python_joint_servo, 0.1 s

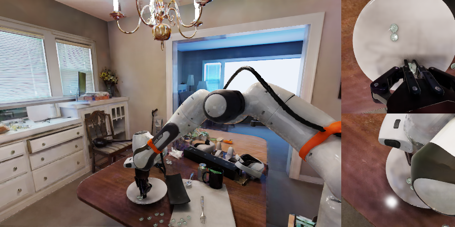R joints -10 58 13 -81 -17 138 -72, 712 3 24, 0 0 -100, -99 17 0, 17. Camera 123 515 621, 61 -77 -20, -78 -62 0
arm.servo_j([-0.175, 1.012, 0.222, -1.408, -0.289, 2.414, -1.259])
arm.gripper.move(0.017)

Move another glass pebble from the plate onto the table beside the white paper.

arm.servo_j([-0.175, 0.934, 0.218, -1.485, -0.269, 2.415, -1.200])
arm.gripper.move(0.000)
